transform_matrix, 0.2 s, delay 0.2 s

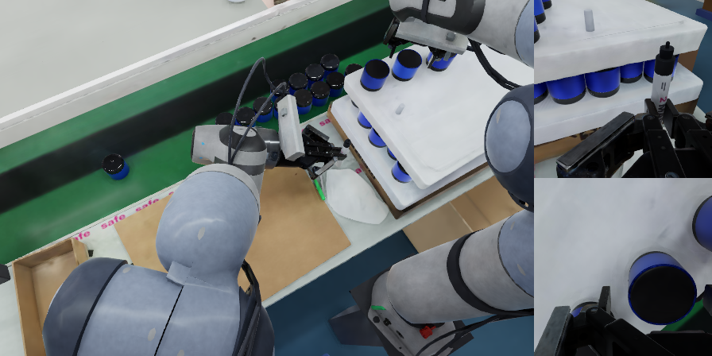R 452 -579 243, -2 0 -100, 76 65 -2, 88. L 345 -321 178, -35 -87 -35, -93 37 0, 13. Camera 74 23 970, 35 -19 -92, -48 -88 0
right matrix: -0.651 0.759 -0.023 0.452 0.759 0.651 -0.001 -0.579 0.014 -0.018 -1.000 0.243; gripper: 0.088
left matrix: -0.124 -0.928 -0.351 0.345 -0.322 0.372 -0.871 -0.321 0.938 0.005 -0.345 0.178; gripper: 0.013

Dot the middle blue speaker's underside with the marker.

right matrix: -0.645 0.764 0.001 0.451 0.764 0.645 -0.001 -0.575 -0.002 0.000 -1.000 0.234
left matrix: -0.124 -0.928 -0.351 0.345 -0.322 0.373 -0.870 -0.321 0.939 0.005 -0.345 0.178; gripper: 0.000
